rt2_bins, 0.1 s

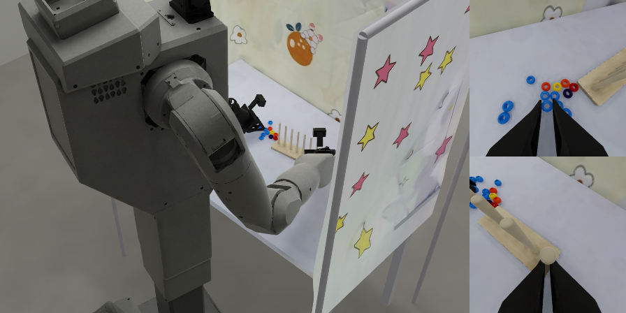R 614 118 29, 38 64 -67, 86 -52 0, 7. L 542 358 30, 73 -15 -67, -20 -98 0, 18. Base. Camera -471 -1095 1563, 38 62 -69, 85 -53 0

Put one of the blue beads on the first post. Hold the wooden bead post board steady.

0 128 130 129 128 127 129 247 128 132 142 131 124 142 209 128 128 128
